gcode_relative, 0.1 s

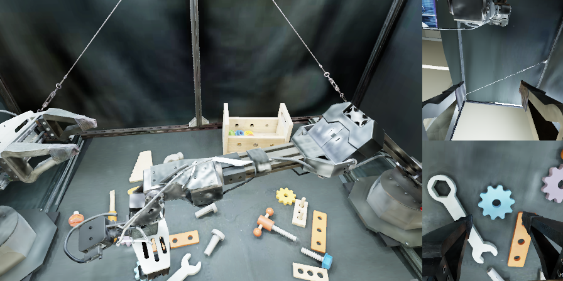R -70 139 45, -5 21 -98, 97 24 1, 61. L -15 197 332, -5 -98 21, 99 -7 -8, 61. Camera -316 40 551, 77 -9 -63, -12 -99 0

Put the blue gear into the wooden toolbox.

T1 G91 G1 X-0.3 Y2.0 Z-0.7
T2 G91 G1 X-0.6 Y-0.1 Z0.9 A-0.2 B-0.1 C0.0 S61.2
